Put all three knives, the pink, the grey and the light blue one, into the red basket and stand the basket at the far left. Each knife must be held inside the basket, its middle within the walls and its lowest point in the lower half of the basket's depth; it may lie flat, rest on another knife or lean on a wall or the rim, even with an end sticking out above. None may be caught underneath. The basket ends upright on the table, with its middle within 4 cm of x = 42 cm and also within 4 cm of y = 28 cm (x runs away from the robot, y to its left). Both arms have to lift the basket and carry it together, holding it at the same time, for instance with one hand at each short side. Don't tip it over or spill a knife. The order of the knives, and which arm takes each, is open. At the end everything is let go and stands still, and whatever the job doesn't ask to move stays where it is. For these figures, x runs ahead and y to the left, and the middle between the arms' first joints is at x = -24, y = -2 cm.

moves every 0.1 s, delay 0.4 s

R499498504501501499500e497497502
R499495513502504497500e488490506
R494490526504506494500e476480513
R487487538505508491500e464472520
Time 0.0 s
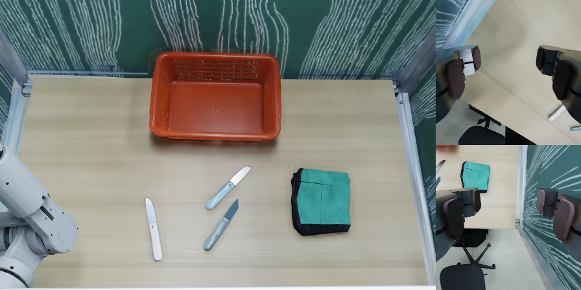C566 R621697300501595531600499499101e636612189 L383773324499600499576502565102e419731302

R475488548507508490500e455468528
R461493555508506491500e447469534
R445502558508504492500e440471541
R428517557507501492500e434475548
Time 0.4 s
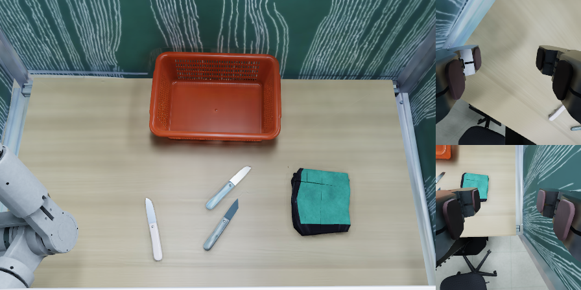C566 R618693309507593536600495492101e630607192 L383773324499600499576502565102e419731302

R413534549505497494500e433483551
R405551535502495498500e434492551
R402566519499494500500e436500548
R403576503497493501500e439506546
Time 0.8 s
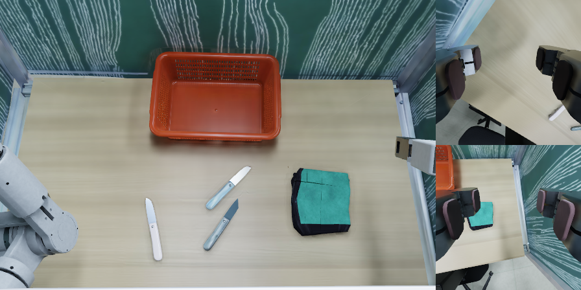C566 R596690334520586547598487482101e607595207 L383773324499600499576502565102e419731302

R414578487495493502500e448511539
R433569478494494502500e459512529
R450555477494495502500e468512521
R475533484496498501500e482507512
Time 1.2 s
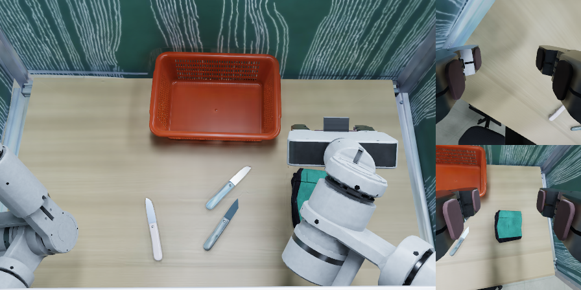C566 R558708347518584551598487487101e583591225 L383773324499600499576502565102e419731302

R493514494e492503505
R503504500
R505501501
R505500501
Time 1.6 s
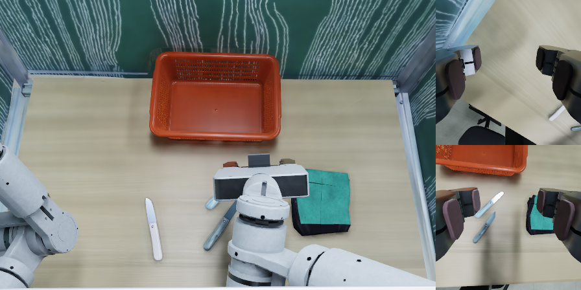C566 R523738338508589545600492498101e565596238 L383773324499600499576502565102e419731302

R505501501
R505501501
R503500501
hold
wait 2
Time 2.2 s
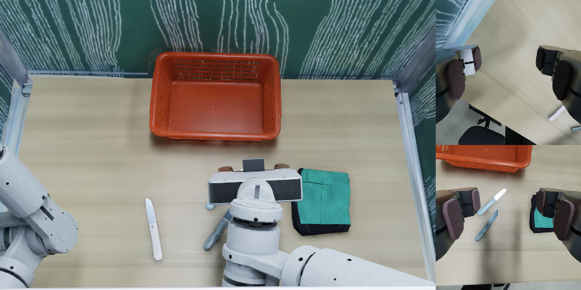C566 R522740337508589545600492498101e563596240 L383773324499600499576502565102e419731302

R500503498e500500502
R498509494498501500500e502501512
R495518487494501500500e505502527
R493526482492502500500e508504542
R490531478491503501500e511508553
R487534475490503502500e513514561
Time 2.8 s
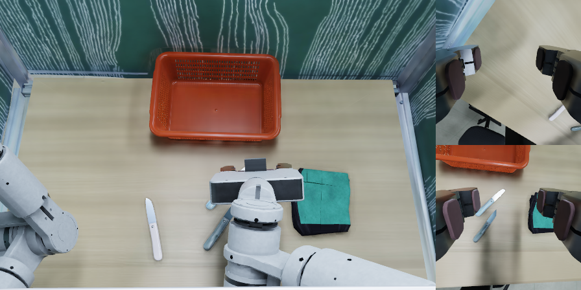C566 R523741337509589545600491498101e564597242 L383773324499600499576502565102e419731302

R485535474489505502500e514523569
R482536475489507503500e514532573
R479535477490508505500e516540571
R478534480490509506500e517549569
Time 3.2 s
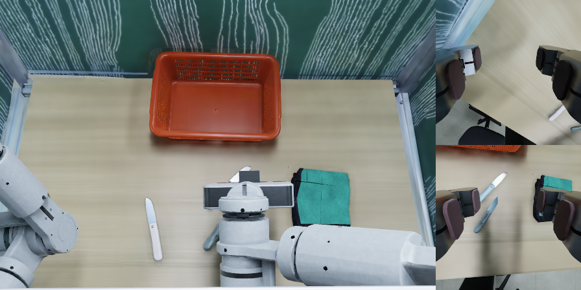C566 R521750331510593536599491495101e566598256 L383773324499600499576502565102e419731302

R479533483491512506500e517557565
R481532488492514506500e516563558
R484531490492515506500e515565548
R487530493493516505500e514566540
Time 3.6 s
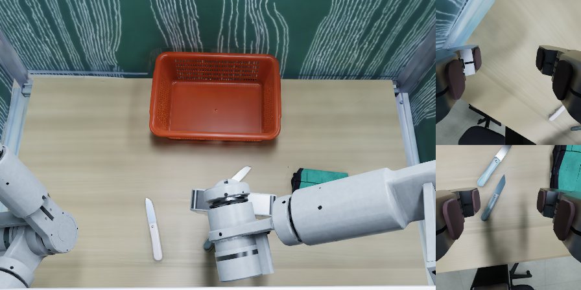C566 R513766321508598520599495485101e573614288 L383773324499600499576502565102e419731302

R491528495494516504500e512562530
R494527497494515503500e511557522
R497523498495513502500e509547515
R499517498497510501500e506534509
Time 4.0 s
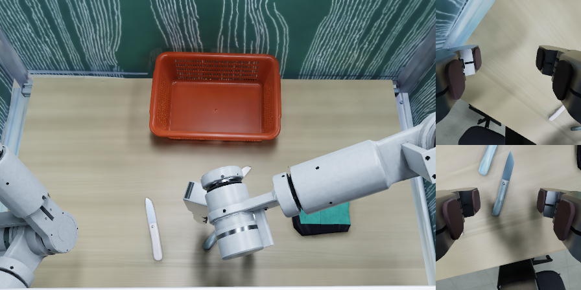C566 R506779318503600508593500464101e579639311 L383773324499600499576502565102e419731302

R500510498498505500500e503520505
R500504499e501508502
hold
hold
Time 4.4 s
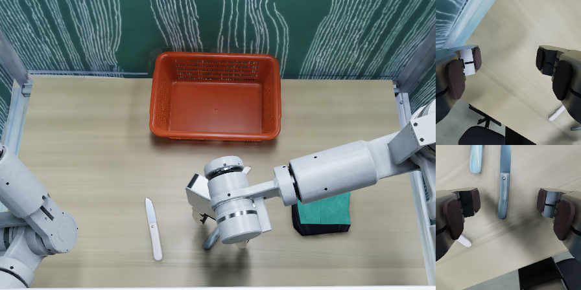C566 R504789317501600501584500445101e584660320 L383773324499600499576502565102e419731302

hold
hold
R495508498500501500500e496505500
R487521495500503500500e487516501
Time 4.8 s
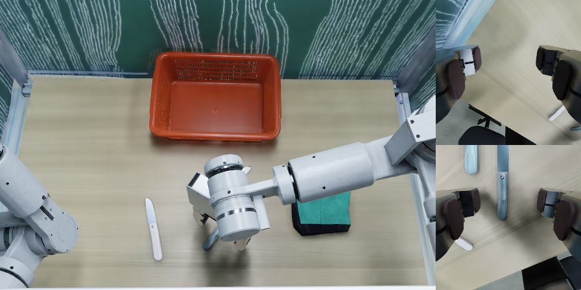C566 R504791317501600499582499443101e584665321 L383773324499600499576502565102e419731302

R485523493500503501500e486518500
R493512495e493509500
R499503498
hold
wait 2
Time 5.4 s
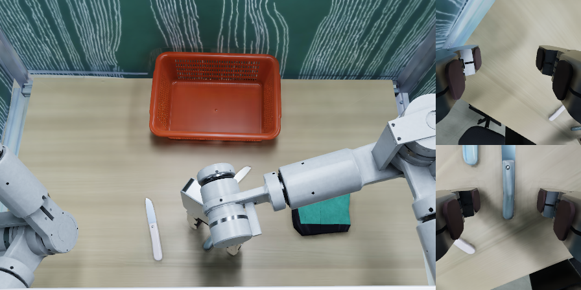C566 R500797315500600499580500440101e580670321 L383773324499600499576502565102e419731302

R500501500500500499462
R500503500500500499462
R500504500500500500505
R501504500
R501503500
R500502500500500499491
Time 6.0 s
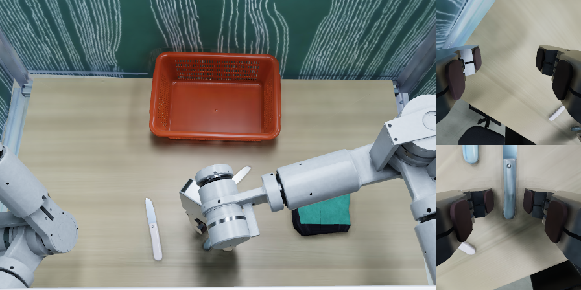C566 R499797315500600500580500440059e580670321 L383773324499600499576502565102e419731302

R500502500500500499493e499510501
R499502500500500500510e501511501
R500503499500500500491
R500503499500500500493
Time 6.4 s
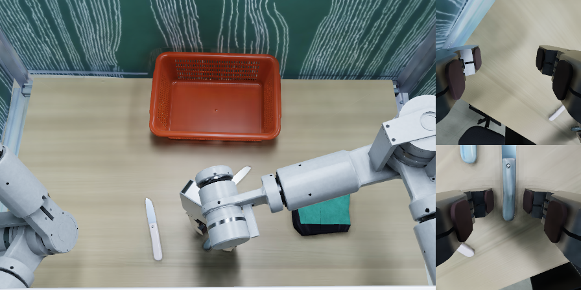C566 R499799315500600500580500440051e579671321 L383773324499600499576502565102e419731302

R500503500
R501502500500500500495
R501502500500500500487
R500503500e500509501
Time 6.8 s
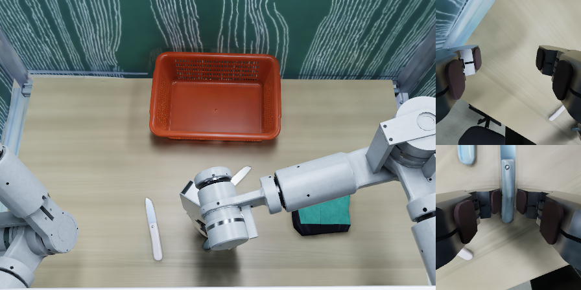C566 R500800316501600500580499440040e579674321 L383773324499600499576502565102e419731302

R500503500500500500494e500510500
R500503499500500500495
R501501500
hold
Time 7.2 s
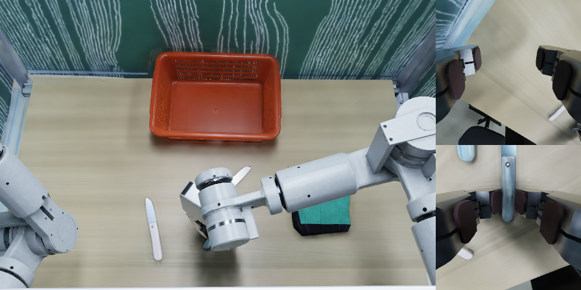C566 R499801315500600500580500440028e579674321 L383773324499600499576502565102e419731302

hold
hold
R500501500500500500506
hold
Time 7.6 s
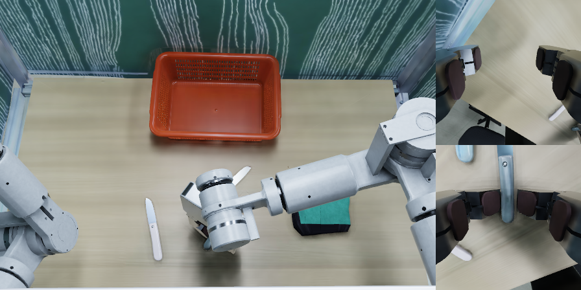C566 R500801315500600500580500440017e580676322 L383773324499600499576502565102e419731302

hold
R500500500500500500505
hold
hold
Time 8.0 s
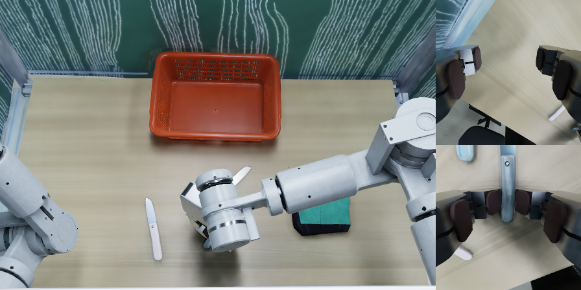C566 R500801315500600500580500440022e580676322 L383773324499600499576502565102e419731302

hold
hold
hold
R512485516502501497500e503486500
